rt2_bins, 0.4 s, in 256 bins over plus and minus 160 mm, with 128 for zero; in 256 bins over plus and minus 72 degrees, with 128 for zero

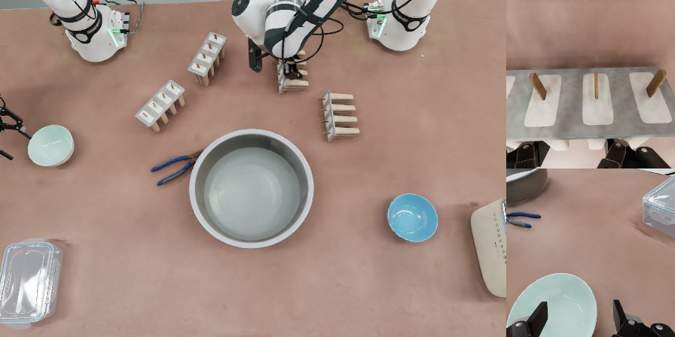R 428 -664 113, 42 61 -68, 76 -64 -11, 74. L 135 169 35, -4 49 -87, -100 -2 3, 61. Camera 830 29 1042, -32 -2 -95, 2 100 -3

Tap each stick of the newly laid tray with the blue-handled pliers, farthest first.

0 157 209 133 121 127 164 13 128 128 126 106 127 128 194
